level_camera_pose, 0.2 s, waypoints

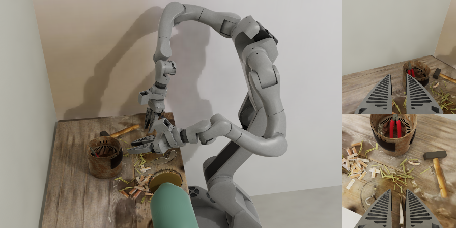R -113 1142 1541, -26 96 -12, -47 -2 88, 37. L -164 1036 1262, -89 41 20, 22 1 97, 39. Camera 1289, 0 56 83, 100 0 0
R472786635474596488453498588037 L459759565411541520522501597039

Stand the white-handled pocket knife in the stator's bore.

R482792643494600498450499587038 L459759566411541520522501597040
